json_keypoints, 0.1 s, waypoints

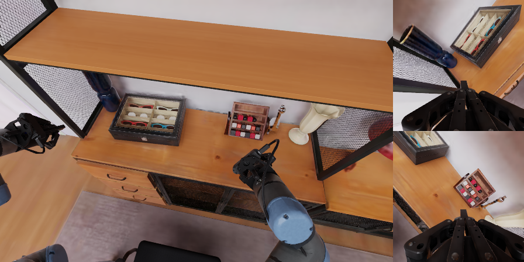R 519 -207 247, 73 11 -67, 58 -62 53, 0. L 506 508 253, 74 -7 -67, -54 -65 -53, 0. Camera 217 -73 855, 52 10 -85, 19 -98 0
{"right": {"points": [431.3, -221.2, 327.6, 513.1, -201.1, 241.5, 524.9, -213.8, 252.2]}, "left": {"points": [417.3, 516.0, 333.6, 500.1, 501.1, 247.6, 511.1, 514.2, 258.2]}}

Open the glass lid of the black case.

{"right": {"points": [443.8, -191.3, 310.4, 526.7, -168.6, 226.0, 539.0, -179.7, 237.6]}, "left": {"points": [428.5, 514.9, 313.4, 512.9, 498.2, 229.2, 524.3, 510.0, 240.6]}}
